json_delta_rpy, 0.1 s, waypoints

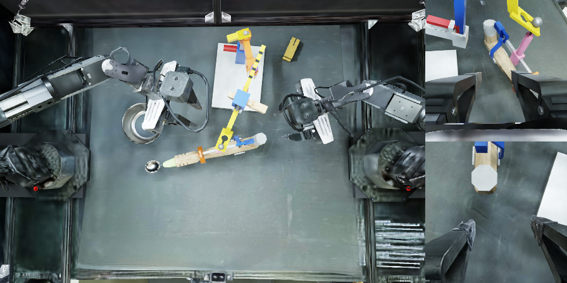R 100 -161 132, -20 64 -74, 95 30 0, 53. L 113 50 199, -32 -69 -66, -95 28 17, 35. Camera 1 -7 855, 8 2 -100, 0 -100 -2

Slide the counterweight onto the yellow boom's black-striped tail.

{"right": {"position": {"x": 57.5, "y": -12.7, "z": -8.9}, "rotation": {"roll": -5.4, "pitch": -7.4, "yaw": 4.6}, "grip": 0.85}, "left": {"position": {"x": 26.7, "y": -31.7, "z": 16.6}, "rotation": {"roll": -13.8, "pitch": -4.0, "yaw": -3.7}}}
